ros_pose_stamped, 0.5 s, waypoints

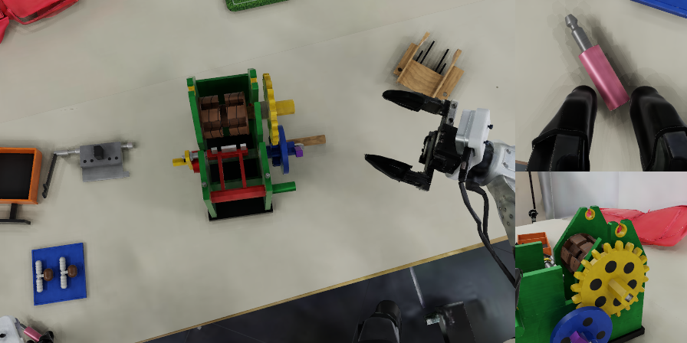R 316 -174 207, 55 83 11, 83 -55 -1, 80. L 193 349 19, 49 9 -87, 16 -99 -1, 15. Camera 149 32 835, 24 -7 -97, -27 -96 0
right_pose: {position: {x: 0.3165, y: -0.1745, z: 0.2071}, orientation: {x: -0.591, y: -0.311, z: -0.653, w: 0.357}}
right_gripper: {position: 0.0805}
left_pose: {position: {x: 0.1927, y: 0.3488, z: 0.0187}, orientation: {x: -0.962, y: -0.079, z: -0.258, w: 0.026}}
left_gripper: {position: 0.0147}

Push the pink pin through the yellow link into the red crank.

right_pose: {position: {x: 0.3165, y: -0.1744, z: 0.2071}, orientation: {x: -0.591, y: -0.311, z: -0.653, w: 0.357}}
right_gripper: {position: 0.0812}
left_pose: {position: {x: 0.1927, y: 0.3472, z: 0.0495}, orientation: {x: -0.962, y: -0.080, z: -0.259, w: 0.019}}
left_gripper: {position: 0.0000}
